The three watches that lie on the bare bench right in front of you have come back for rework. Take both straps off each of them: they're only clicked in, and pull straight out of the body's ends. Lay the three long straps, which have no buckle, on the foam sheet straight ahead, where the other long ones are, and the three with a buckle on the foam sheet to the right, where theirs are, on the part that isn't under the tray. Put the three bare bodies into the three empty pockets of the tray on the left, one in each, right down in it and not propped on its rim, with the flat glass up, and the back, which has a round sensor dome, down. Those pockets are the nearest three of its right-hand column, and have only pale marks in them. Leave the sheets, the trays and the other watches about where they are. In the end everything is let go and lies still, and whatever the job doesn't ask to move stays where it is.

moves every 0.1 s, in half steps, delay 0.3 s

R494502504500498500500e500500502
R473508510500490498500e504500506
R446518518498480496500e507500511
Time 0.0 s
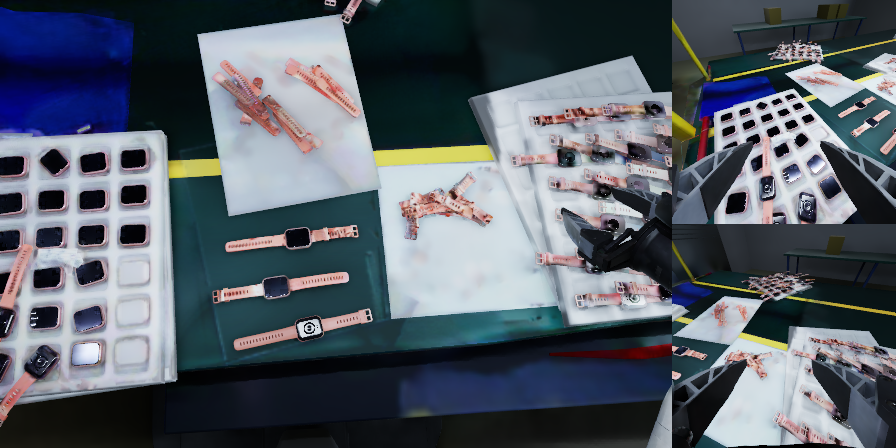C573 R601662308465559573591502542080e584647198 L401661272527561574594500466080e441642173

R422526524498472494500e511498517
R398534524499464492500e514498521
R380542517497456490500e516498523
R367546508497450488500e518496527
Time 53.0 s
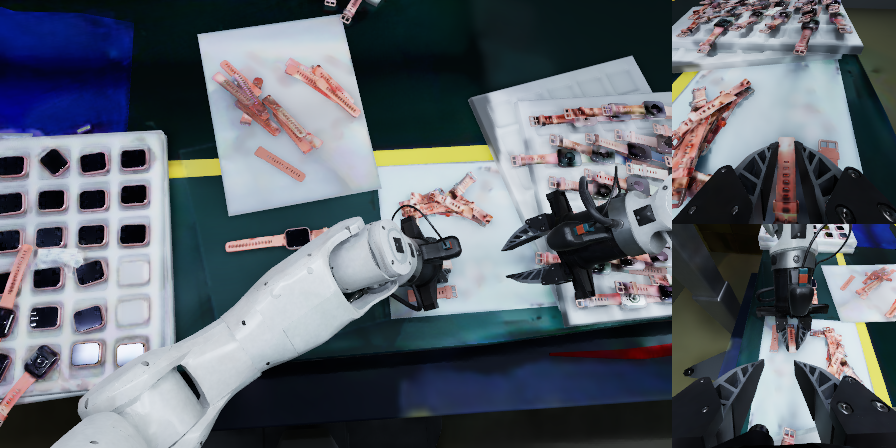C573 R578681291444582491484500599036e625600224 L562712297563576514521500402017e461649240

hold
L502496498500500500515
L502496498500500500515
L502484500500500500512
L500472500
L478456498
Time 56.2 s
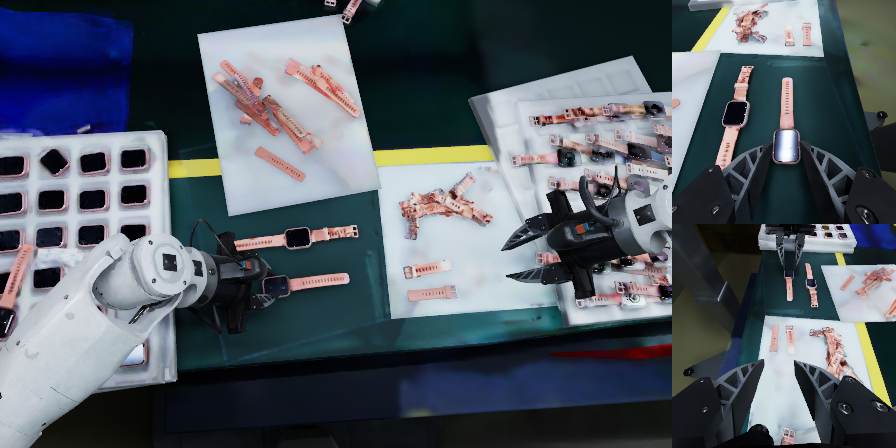C573 R578682291444582491484500599036e624602224 L490707286557582509517500401031e411639216

R289588502495506516500e435620539
R253568503499496514500e417618556
R243542498505488510500e407602567
R259512500511486509500e404580569
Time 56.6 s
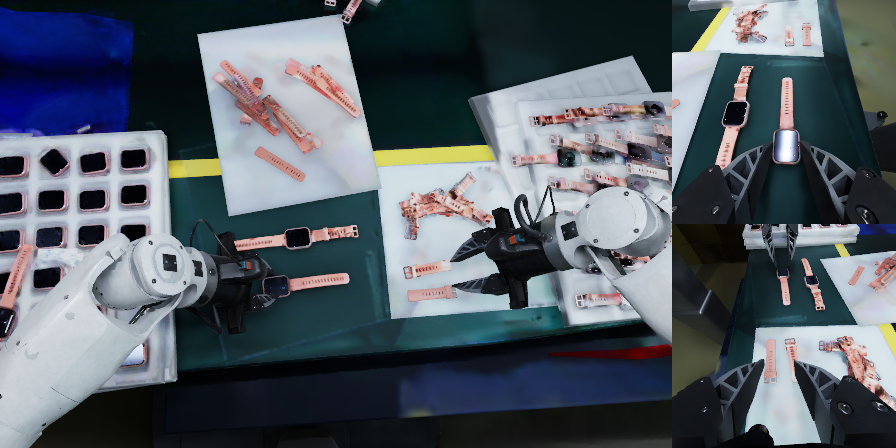C573 R552701289439579491493507600036e616618228 L490707286557582509517500401031e411639216

R306492497512486507500e417556558
R376486498510488505500e445532540
R442486502506494502500e474512520
R484492503
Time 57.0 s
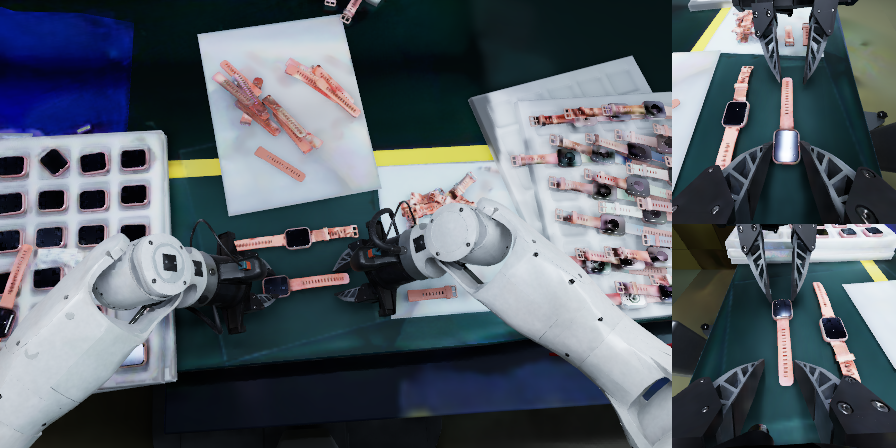C573 R509709287437577489486503599036e602634238 L490707286557582509517500401031e411639216

R494496502
R496498500
R496498500
R496498500
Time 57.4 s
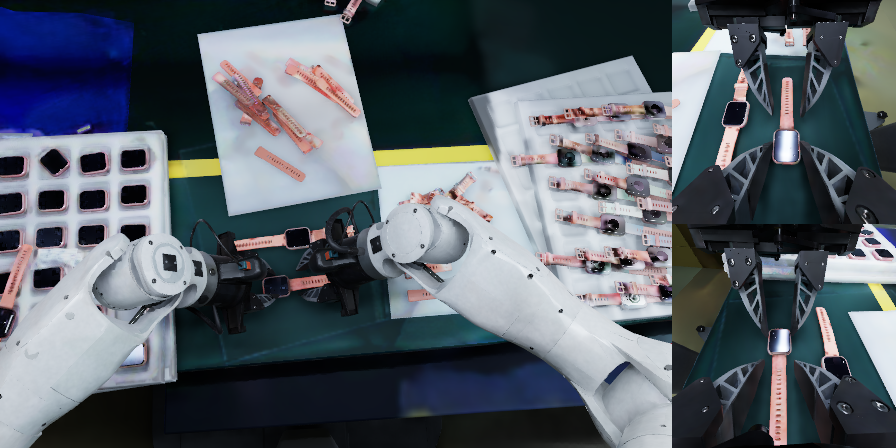C573 R502707287437577489483500599036e597636242 L490707286557582509517500401031e411639216

R496498500
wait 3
R498502500 L500502500500500500522
R498506500500502500500 L500506500500500500522
R498508500 L500508500500502500512
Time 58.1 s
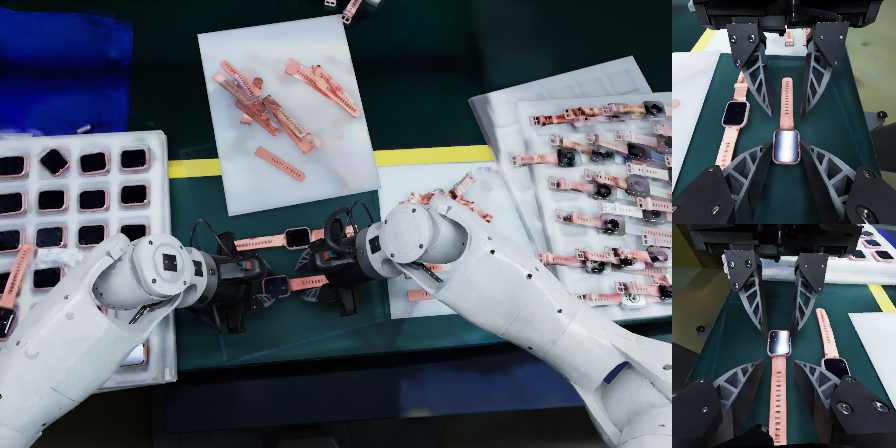C573 R502707287437577489483500599036e597637242 L490707286557582509517500401031e411639216

R500510496 L502508500
R500510496498504500500 L502508502
R500510496 L504508500
R498508496 L502506500
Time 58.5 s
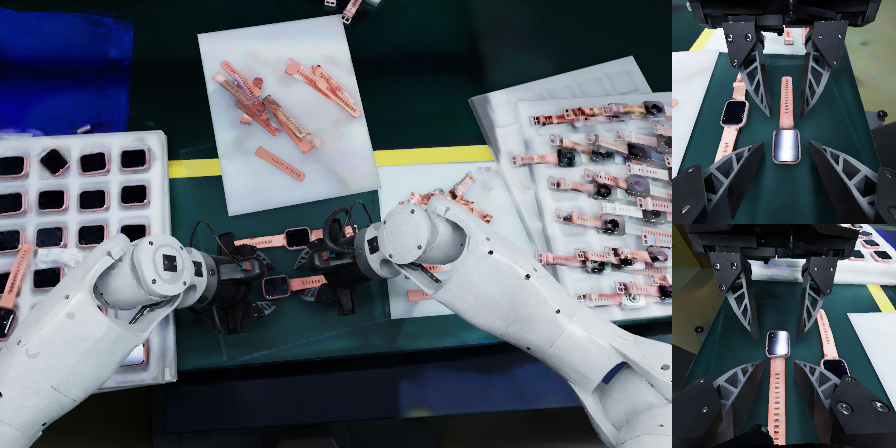C573 R501708288437577490484499599036e597637242 L490708286557582509516500401053e411639216

R498508498 L502506500
R500508498 L502508502
R500510498 L502510500
R500510498 L502508500
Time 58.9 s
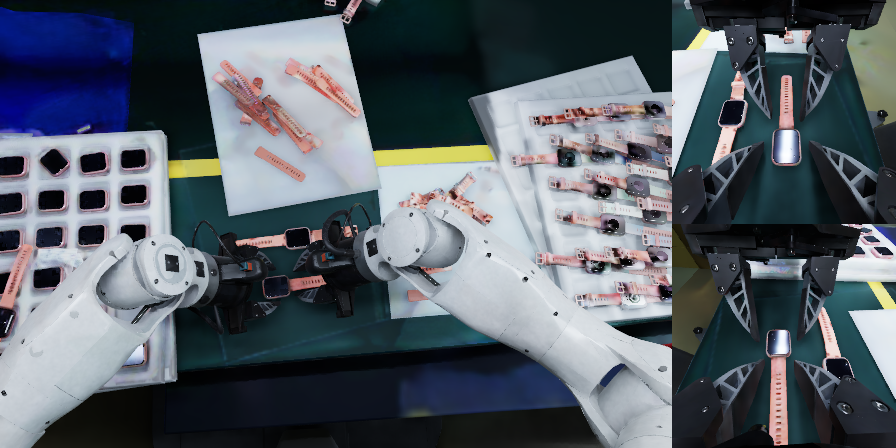C573 R501709288437577491485500599036e596637241 L490709287557582509516500401053e412639216

R498510498 L502508500
R500510498 L502508500
R500510498 L502508500
R500510498 L502508500
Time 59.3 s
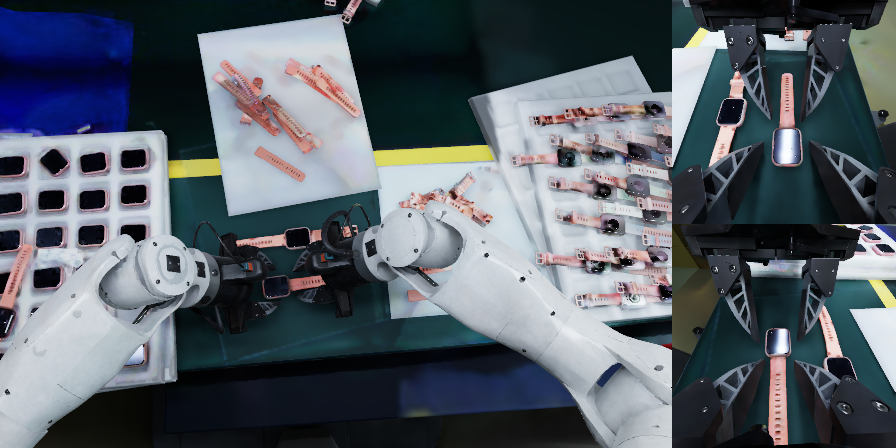C573 R500710288437577491486500599036e596638241 L490710287557582509516500401053e412640216

R498510496 L502510500
R498508496 L502508500
R500506496 L502506500
R500504498
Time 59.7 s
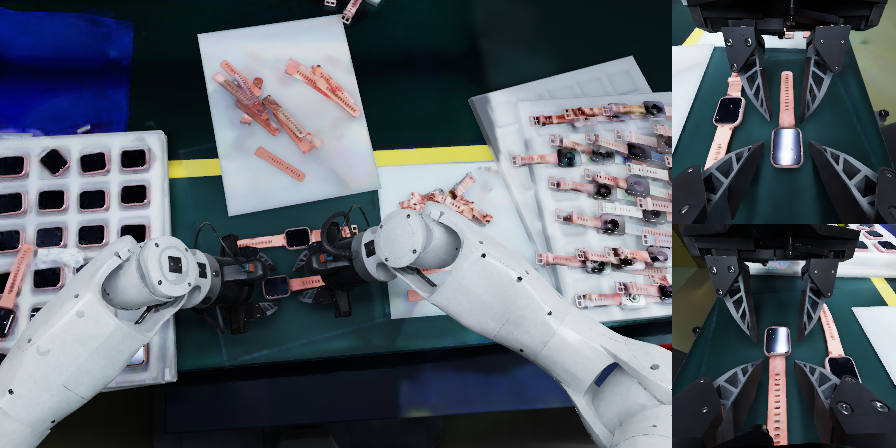C573 R500712288437577491486500599036e595638242 L490712287557582509516500401053e413640216

R502504498
R502504498
hold
hold
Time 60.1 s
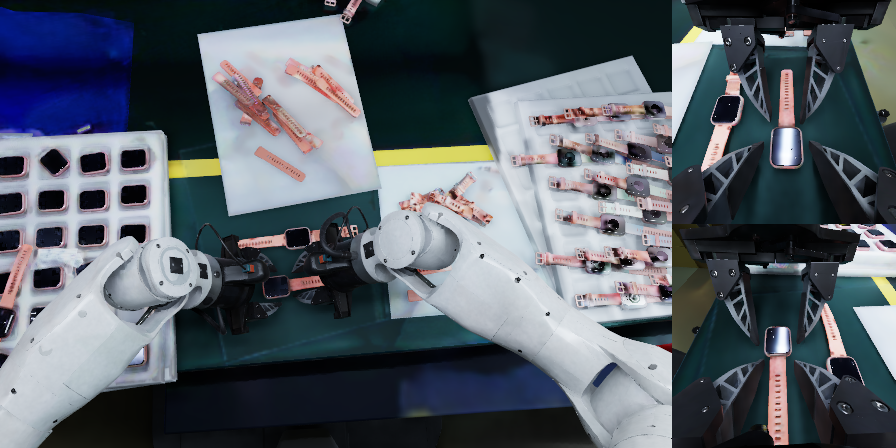C573 R500712287436577491486500599036e595638241 L491712287557582509516500401053e413640216

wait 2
R500500500500500500463 L500500500500502500460
R500500500500500500463 L500500500500502500460
R500500500500500500478 L500500500500500500460
R500500500500500500482 L500500500500500500464
